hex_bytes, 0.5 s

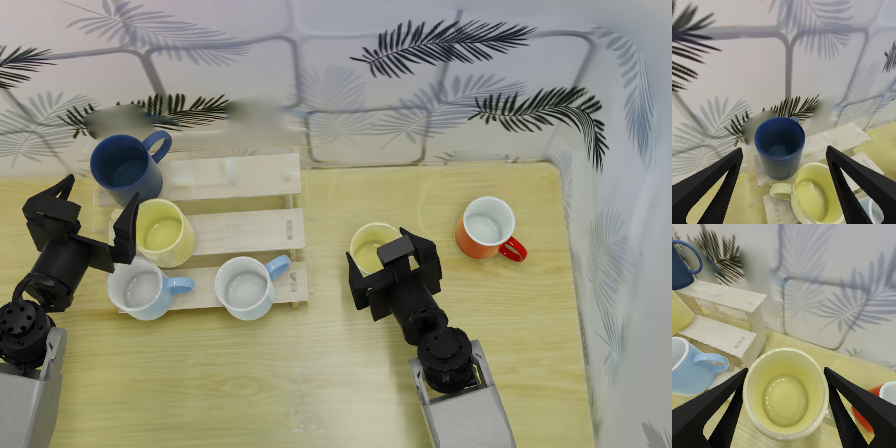R 63 1109 267, -38 46 80, 91 1 42, 81. L -299 996 312, 28 30 91, 96 0 -29, 89. Camera 1292, 0 96 26, 100 0 0

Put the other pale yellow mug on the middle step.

9C26098928FC7F57654687DA8187768458157D9015
